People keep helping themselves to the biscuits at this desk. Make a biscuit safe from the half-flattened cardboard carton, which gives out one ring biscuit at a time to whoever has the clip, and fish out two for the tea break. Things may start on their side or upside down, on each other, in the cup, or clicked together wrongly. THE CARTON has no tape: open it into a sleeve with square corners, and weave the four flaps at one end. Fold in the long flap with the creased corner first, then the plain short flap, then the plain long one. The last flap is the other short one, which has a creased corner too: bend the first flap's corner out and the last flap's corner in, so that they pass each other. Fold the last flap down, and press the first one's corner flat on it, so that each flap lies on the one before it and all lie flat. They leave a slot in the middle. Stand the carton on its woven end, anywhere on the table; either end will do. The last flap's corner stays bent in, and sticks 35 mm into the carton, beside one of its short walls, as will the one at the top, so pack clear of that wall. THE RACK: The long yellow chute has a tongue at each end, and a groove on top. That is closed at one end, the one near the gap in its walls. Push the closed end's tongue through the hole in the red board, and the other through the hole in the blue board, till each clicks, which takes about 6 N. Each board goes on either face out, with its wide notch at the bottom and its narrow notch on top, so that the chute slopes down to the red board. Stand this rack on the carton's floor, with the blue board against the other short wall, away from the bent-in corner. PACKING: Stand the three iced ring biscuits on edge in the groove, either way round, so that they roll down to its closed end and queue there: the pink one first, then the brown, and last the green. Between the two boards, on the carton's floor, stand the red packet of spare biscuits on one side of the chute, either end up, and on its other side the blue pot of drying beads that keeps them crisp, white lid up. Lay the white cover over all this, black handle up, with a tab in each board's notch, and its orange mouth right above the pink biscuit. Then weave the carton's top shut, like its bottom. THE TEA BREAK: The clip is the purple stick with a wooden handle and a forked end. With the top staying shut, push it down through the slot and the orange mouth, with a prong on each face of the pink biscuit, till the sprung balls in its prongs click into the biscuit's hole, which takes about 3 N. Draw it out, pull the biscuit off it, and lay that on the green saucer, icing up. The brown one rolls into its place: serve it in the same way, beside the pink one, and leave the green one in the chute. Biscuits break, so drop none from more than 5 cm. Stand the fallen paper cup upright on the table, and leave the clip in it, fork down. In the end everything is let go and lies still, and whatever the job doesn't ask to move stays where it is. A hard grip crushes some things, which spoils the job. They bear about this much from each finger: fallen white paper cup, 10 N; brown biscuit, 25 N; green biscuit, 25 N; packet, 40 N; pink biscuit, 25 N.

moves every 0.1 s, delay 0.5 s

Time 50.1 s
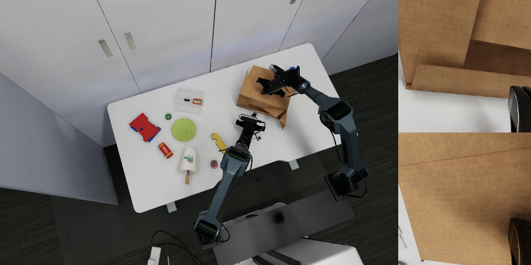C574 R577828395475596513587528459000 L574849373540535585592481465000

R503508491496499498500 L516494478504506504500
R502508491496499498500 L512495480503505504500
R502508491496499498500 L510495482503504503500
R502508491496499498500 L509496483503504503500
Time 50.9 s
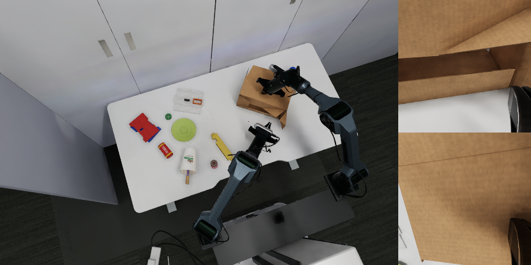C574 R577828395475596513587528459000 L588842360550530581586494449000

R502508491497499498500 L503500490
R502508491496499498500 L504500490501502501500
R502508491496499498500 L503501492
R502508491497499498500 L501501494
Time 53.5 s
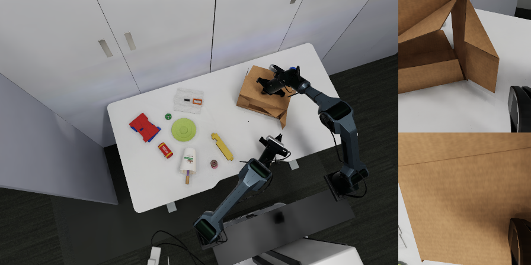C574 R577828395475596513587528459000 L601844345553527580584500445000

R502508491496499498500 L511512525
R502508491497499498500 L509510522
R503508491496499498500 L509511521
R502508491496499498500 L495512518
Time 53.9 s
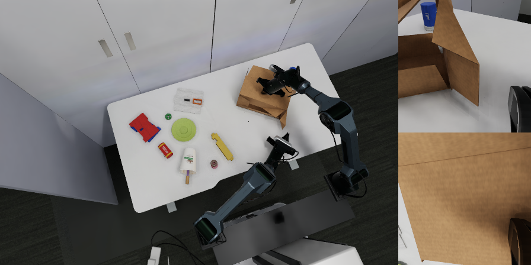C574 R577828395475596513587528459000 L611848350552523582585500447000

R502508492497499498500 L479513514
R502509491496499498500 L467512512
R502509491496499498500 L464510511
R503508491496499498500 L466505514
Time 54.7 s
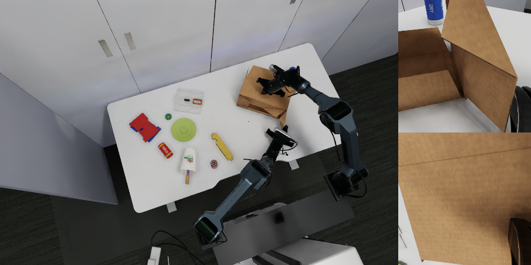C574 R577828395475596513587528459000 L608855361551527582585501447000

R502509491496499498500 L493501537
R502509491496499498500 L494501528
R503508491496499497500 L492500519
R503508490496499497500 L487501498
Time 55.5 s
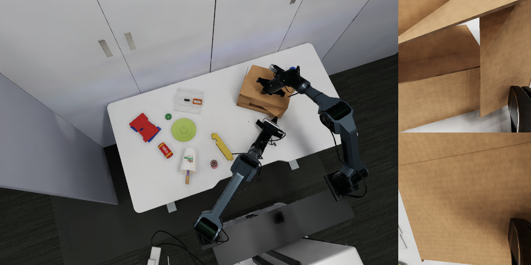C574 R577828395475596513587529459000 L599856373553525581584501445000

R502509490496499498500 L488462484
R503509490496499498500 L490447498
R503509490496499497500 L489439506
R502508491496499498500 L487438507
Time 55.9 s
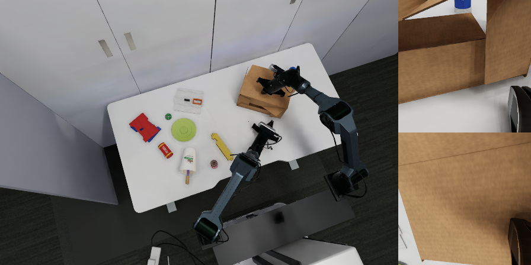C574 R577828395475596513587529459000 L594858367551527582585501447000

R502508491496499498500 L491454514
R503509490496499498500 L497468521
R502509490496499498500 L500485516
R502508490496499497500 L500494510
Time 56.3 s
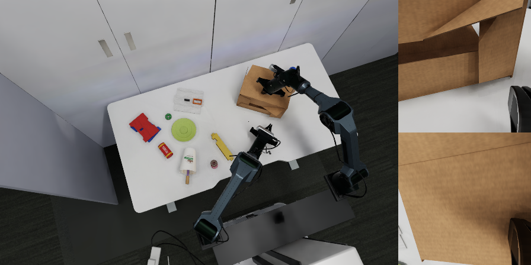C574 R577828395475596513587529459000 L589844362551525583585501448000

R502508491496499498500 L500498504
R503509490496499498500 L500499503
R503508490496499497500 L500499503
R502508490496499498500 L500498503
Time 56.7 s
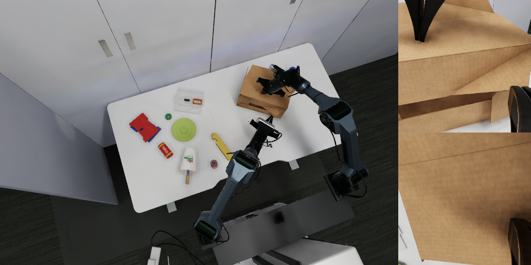C574 R577828395475596513587529459000 L587831366550524583586500448000

R502508490496499498500 L500498503
R503509490496499497500 L500498502
R502508490496499498500
R502509490496499498500
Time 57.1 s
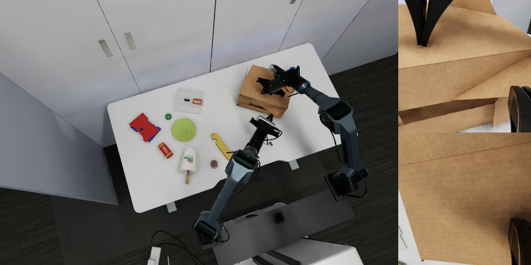C574 R577828395475596513587529459000 L587830367550525583585500448000

R503509490496499497500
R502508490496499498500
R502508490496499498500
R502509490496499497500 L503499507
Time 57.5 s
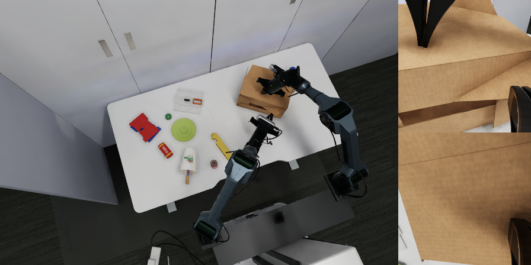C574 R577828395475596513587529459000 L587830368551525582585500448000

R503508490496499498500 L506498513
R502508490496499498500 L507500517
R502509490496499497500 L506505517
R502508491496499498500 L507519508
R502508490496499498500 L509529501
R502508490496499498500 L513534498
R503509490496499498500 L518535497
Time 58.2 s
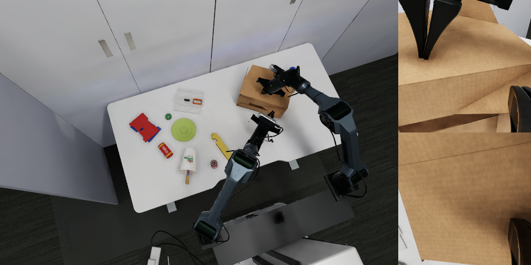C574 R577828395475596513587529459000 L589827372551523583585500448000

R502509490496499497500 L518531503
R502508491496499498500 L516530507
R502509490496499498500 L511525504
R502509490496499498500 L506522498498501502500
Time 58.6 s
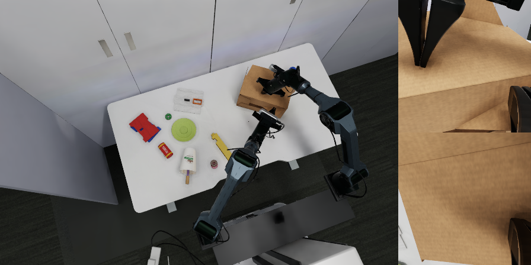C574 R577828395475596513587529459000 L591831375551524583585500448000

R502508490496499498500 L501519482497500502500
R501507491496499498500 L498517469496500500500
R501507491497499498500 L509515464493499496500
R502508490496499498500 L519508469493498492500
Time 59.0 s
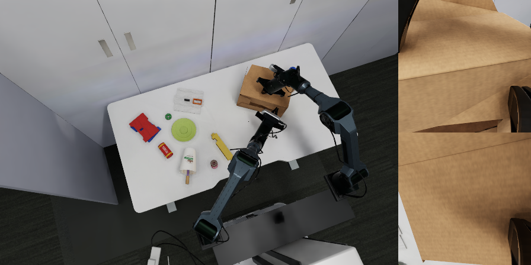C574 R577828396475596513587529459000 L596837378551522583585499448000

R502508490496499498500 L524502477494497490500
R501507491497499498500 L521501481494497490500
R501507491496499498500 L515503485495497492500
R501507491496499498500 L511504488496497494500
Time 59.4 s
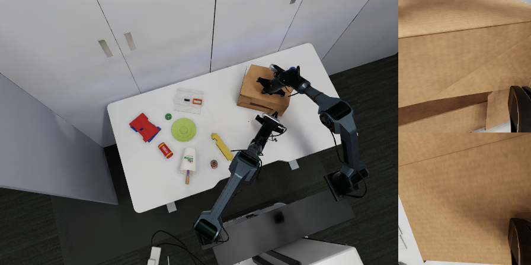C574 R577828396475596514587529459000 L596843373552526582585498447000

R502507491496499498500 L509504490496497495500
R502508490496499498500 L507505491497497496500
R502508490496499498500 L507505492497498496500
R502508490496499498500 L506506492497498497500
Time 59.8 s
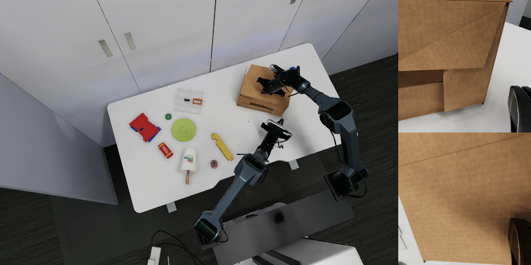C574 R577828396475596514587529459000 L604843365553527580585487449000

R501507491496499498500 L506507492497498497500
R501507491496499498500 L506508492497498497500
R501508490496499498500 L504507493498499498500
R502508490496499498500 L502507495
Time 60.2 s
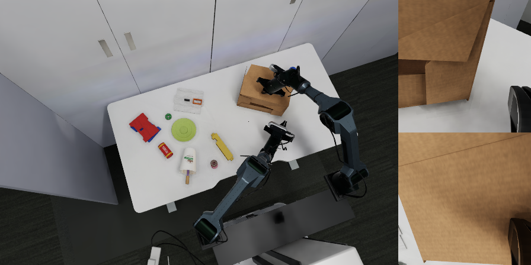C574 R577828396475596514587529459000 L607843362552528581585480451000

R502508490496499498500 L500507496
R502508490496499498500 L499507497
R501507491496499498500 L499507497
R501507491496499498500 L499507497
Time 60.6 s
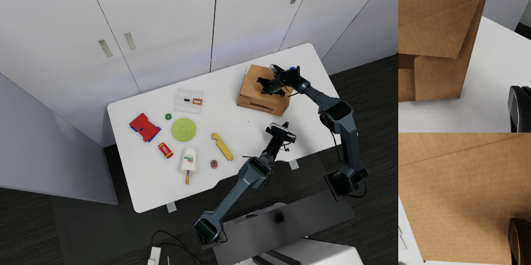C574 R577828396475596514587529459000 L610843361552527581585476453000

R502508490496499498500 L500505497
R502508490496499498500 L500502498
R502508490496499498500
R501507491496499498500
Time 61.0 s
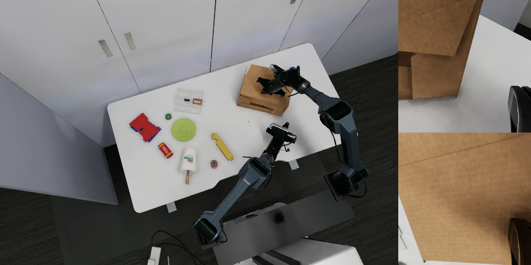C574 R577828396475596514587529459000 L610844360552528581585476453000

R501507491496499498500
R502507490496499498500
R502508490496499498500
R501502494498499499500 L500487507498501500500
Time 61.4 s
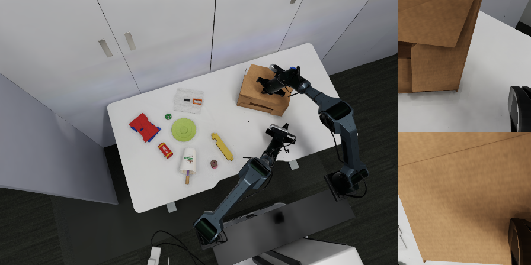C574 R577828396475596514587529459000 L610845360552528581585475454000

R500496498499500499500 L500474513497501499500
R500492500500500500500 L499464519496502499500
R507480500500501499500 L496451523496502499500
R515468501500503499500 L494445525495503500500
R527466503500506498500 L490451524495502501500
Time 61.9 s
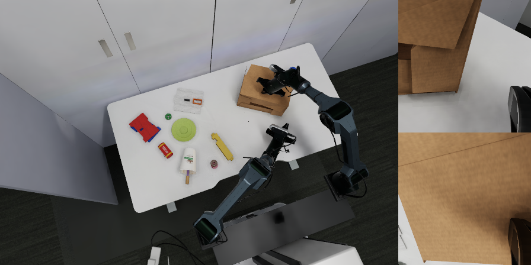C574 R577828396475596514587529459000 L610845360552528581585475454000

R535463510503509499500 L487460523496502502500
R538459519507510501500 L486469521496501502500
R523460521509508503500 L489481514497501502500
R522458521511507503500 L485487517497500503500
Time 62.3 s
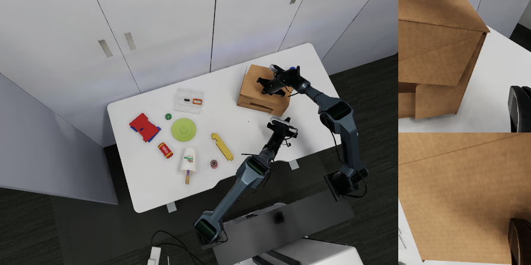C574 R578828395476596512587527459000 L609834365553530579584472454000

R526457519511508503500 L481490521497500504500
R532456519511510503500 L475490527497499504500
R522458522512508503500 L480490521498499503500
R523459521512508503500 L476493522498498504500
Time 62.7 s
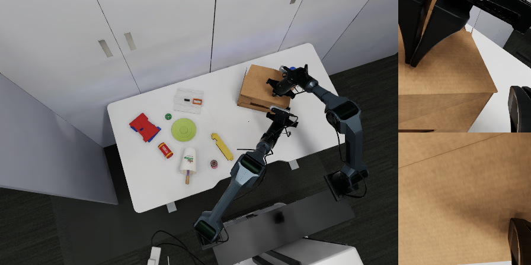C574 R593826392484598507585517450000 L605821373554534577584469455000

R527459519513509502500 L473496523498497505500
R534458517513510502500 L469497526497497506500
R524460519513508502500 L475498520498497505500
R524460518512508502500 L473502519497497505500
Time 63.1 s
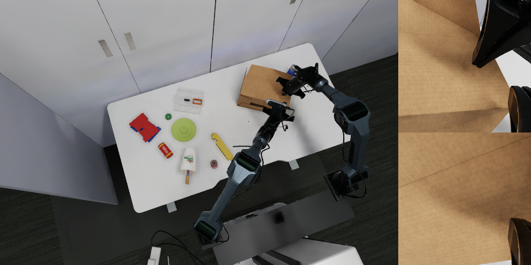C574 R602823392487599507582515444000 L600820379552538576585470457000

R528460515512509502500 L470505519497496506500
R535460512512511501500 L465506522497495506500
R525463514513508501500 L472504517498496505500
R525463513513508501500 L481509511498497504500
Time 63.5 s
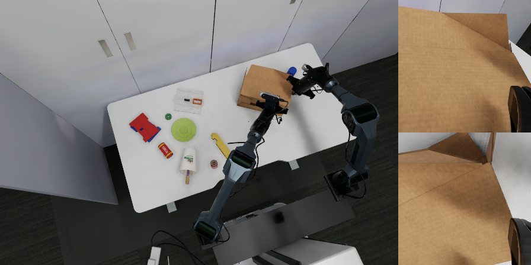C574 R614820391491599510577513437000 L590818387548542577588472461000

R528463510513509501500 L490515506499499503500
R535462507513511500500 L493520504499499503500
R525464511513508501500 L494515503
R511467516513504501500 L494512504
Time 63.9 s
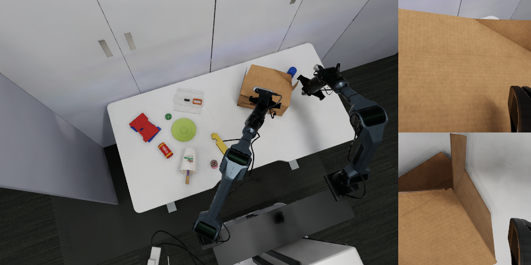C574 R624817389493599511572512431000 L583819392543545578590475465000

R501470519512502502500 L496510504
R498470520512501502500 L496506504
R498470520512501502500 L495506503
R498470520512501502500 L492506491
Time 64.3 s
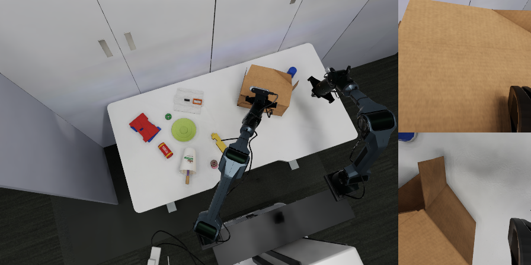C574 R634815386497599512565511425000 L580824393541548578591476467000

R498475518510501502500 L490506479
R499483513507501501500 L487507469
R500492507504500501500 L487507466
R500497502 L488507464
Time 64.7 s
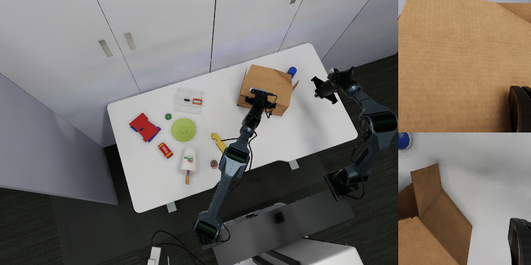C574 R636814386497599513564512424000 L580826394541546579591476467000

L488508464
L489511464498500502500
L489512465
R499501499 L489514466
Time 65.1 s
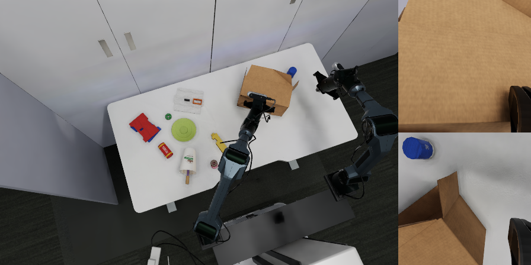C574 R636807391496597523563520425000 L577826386541545579591476467000

L489515467
L491517468
L491518470
L492519472
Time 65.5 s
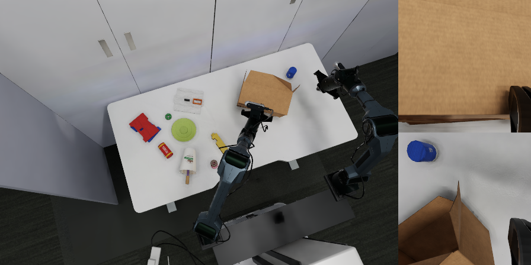C574 R636807391496597523563521425000 L575827376541546579591476467000

L493518473
L494521475
L494525477
L494527479
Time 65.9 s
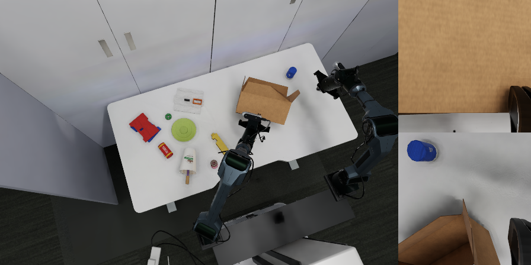C574 R636807391496597523563521425000 L572833364540547578592476467000

L494528481
L496519487
L497518490
L497518491
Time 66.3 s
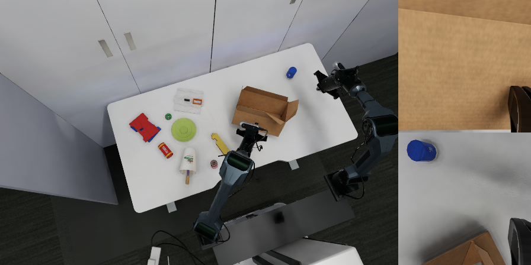C574 R636807391496597523563521425000 L570839357540547578591476467000

L497520491
L498514493
L498512495
L498510496
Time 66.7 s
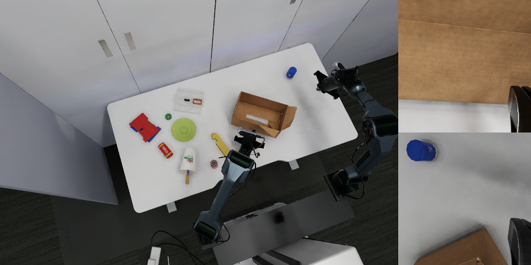C574 R636807391496597523563521425000 L568847351540547579591476467000

L499510496499500501500
L499510497
L499509497
L499509498
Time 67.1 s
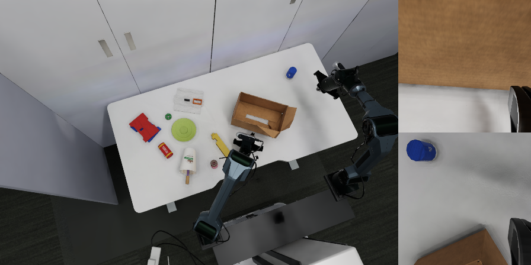C574 R636807391496597523563521425000 L568852349540547579592477467000

L500508498
L500505499
hold
hold
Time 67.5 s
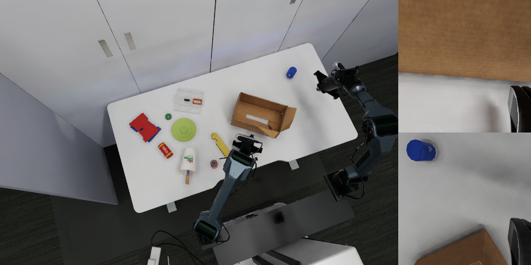C574 R636807391496597523563521425000 L567855347540548578592477468000

hold
hold
L497487496499499500514
L493473491497498499507
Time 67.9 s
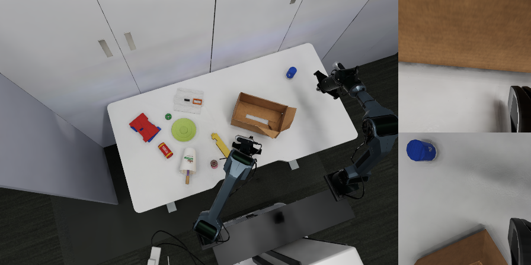C574 R636807391496597523563521425000 L567858346540548578592477468000

L489454498494494498509
L487444507491492496505
L484439508489490495513
L480440504487489494510
L475443495485489494517
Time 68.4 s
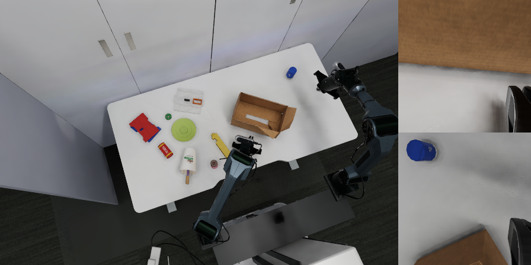C574 R636807391496597523563521425000 L566854346539548578592477468008

L474445489485489494513
L477456486484489493506
L480466486483489492500
L485484491482488490500
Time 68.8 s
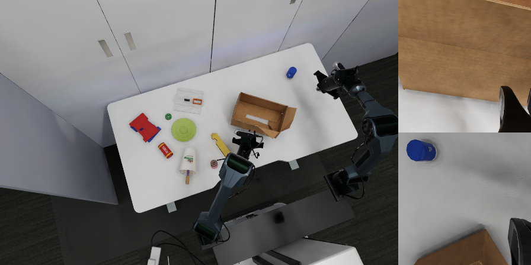C574 R636807391496597523563521425000 L564835349536551578593470477019

L490496497481487489500
L495503505482486489500
L498505508482486489500
L499507508482486489500
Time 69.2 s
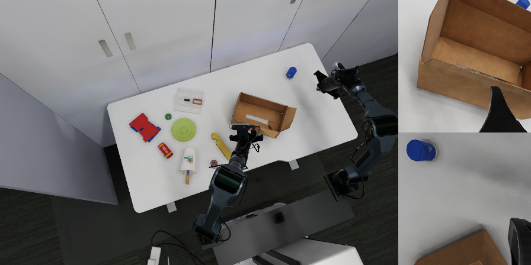C574 R636807391496597523563521425000 L557814347531560574591459495033

L499511506481486489500
L499511505481486489500
L499509505481486489500
L500508504481486490500
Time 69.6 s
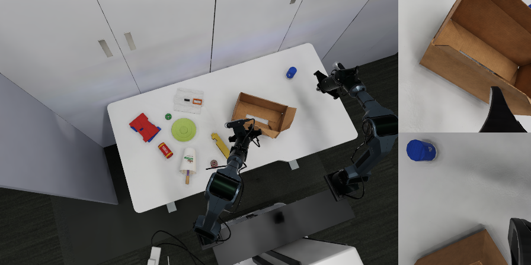C574 R636807391496597523563521425000 L555813347529568568585450514033

L500507502481486490500
L499506501481486491500
L499506500481487492500
L499504500481486491500
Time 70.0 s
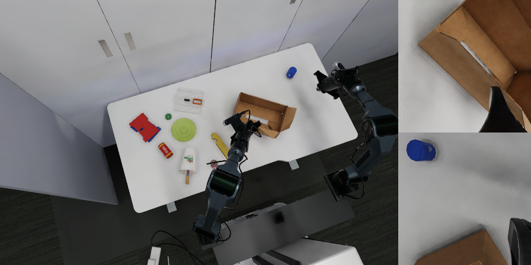C574 R636807391496597523563521425000 L556815351529575559574443536033

L499503499481486491500
L499502498480485492500
L500501497480485492500
L500500495480485492500
